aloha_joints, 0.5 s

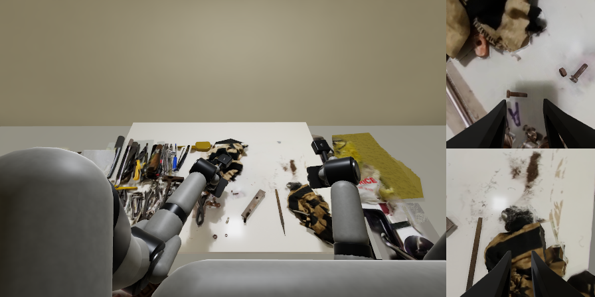R joints 17 1 3 -124 -42 70 -45, 511 -233 141, 53 8 -84, 14 -99 0, 19. L joints -6 8 -22 -79 -11 52 -22, 543 86 33, 34 -23 -91, -56 -83 -1, 35. Torso joints 327. Base. Camera 64 61 738, 70 1 -71, 1 -100 0
[-0.111, 0.133, -0.386, -1.370, -0.190, 0.906, -0.386, 0.39, 0.302, 0.010, 0.051, -2.169, -0.729, 1.218, -0.781, 0.21, 0.327, 0.000, 0.000, 0.000]

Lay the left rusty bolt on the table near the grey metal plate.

[-0.145, 0.113, -0.382, -1.286, -0.214, 0.851, -0.415, 0.40, 0.302, 0.010, 0.051, -2.169, -0.729, 1.218, -0.781, 0.22, 0.327, 0.000, 0.000, 0.000]
